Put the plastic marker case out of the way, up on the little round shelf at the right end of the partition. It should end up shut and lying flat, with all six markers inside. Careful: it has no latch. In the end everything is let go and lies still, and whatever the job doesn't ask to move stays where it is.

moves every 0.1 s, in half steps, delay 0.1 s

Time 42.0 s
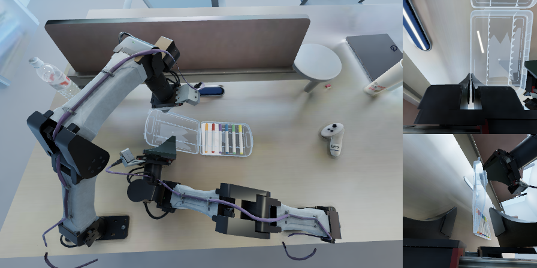C569 R472636303505499600551414497086 L471632328522598497497498400002

R500504514497498494500 L493496504504496504500
R497498511500496497500 L494494503
R494492511500494500500 L494494503
R494486511500494503500 L496494504
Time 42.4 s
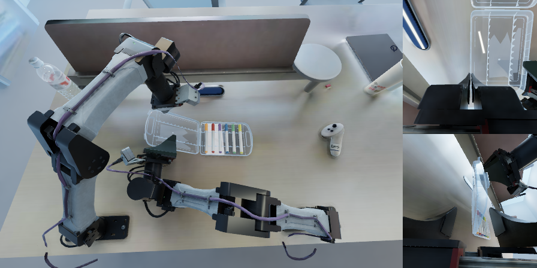C569 R473637303505499600549413497086 L471633328521598497498497400002

R493482510501494504500 L496494504
R493480510500494506500 L496494504
R493480510500494506500 L496492504
R494482511501494504500 L496494504
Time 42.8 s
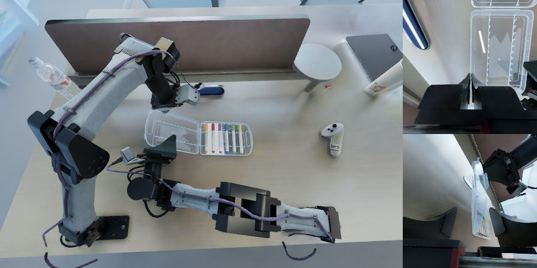C569 R473636303505499600550413497086 L471633328521598497498497400002

R494482511500494503500 L494494505
R495482513500494503500 L496494504
R495482513 L496494504
R494482511 L496494504
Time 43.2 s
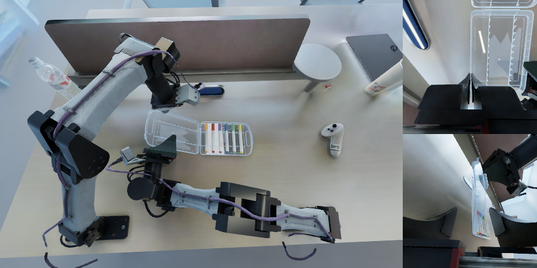C569 R473636303505499600550414497086 L471633328521598497498497400002

R494482511 L496494504
R494482511 L496494504
R495482513 L496494504
R494482511 L496494504
R495482510 L496492504
R497482508 L497492503
R497482508 L499492501
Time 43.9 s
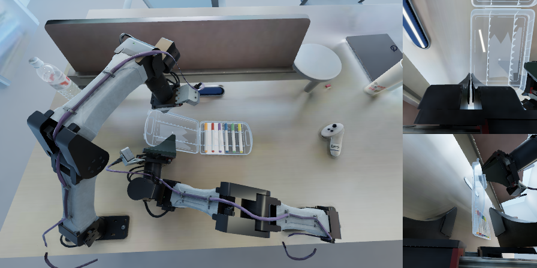C569 R472636303504499600550414497086 L471633328520598498499498400002

R498482507 L499492501
R498482507 L500492500
R498482507 L500492500
R498482507 L500492500
R498482507 L500492500
R498482507 L500492500
